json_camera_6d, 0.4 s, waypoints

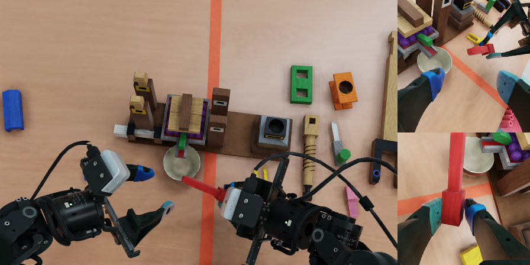R 44 99 860, -68 -21 70, 33 -94 4, 19. L -60 84 808, 83 -21 52, 49 70 -51, 54. Camera 914, 0 -29 -96
{"right": {"position": [0.044, 0.099, 0.860], "rotation": [-0.653, -0.256, -0.713, 0.327, -0.944, 0.040], "gripper": 0.019}, "left": {"position": [-0.060, 0.084, 0.808], "rotation": [0.259, -0.680, -0.686, 0.494, 0.703, -0.511], "gripper": 0.054}}

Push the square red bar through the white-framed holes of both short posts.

{"right": {"position": [0.040, 0.096, 0.846], "rotation": [-0.585, -0.525, -0.618, 0.565, -0.811, 0.154], "gripper": 0.016}, "left": {"position": [-0.084, 0.077, 0.809], "rotation": [0.147, -0.484, -0.863, 0.465, 0.803, -0.372], "gripper": 0.054}}
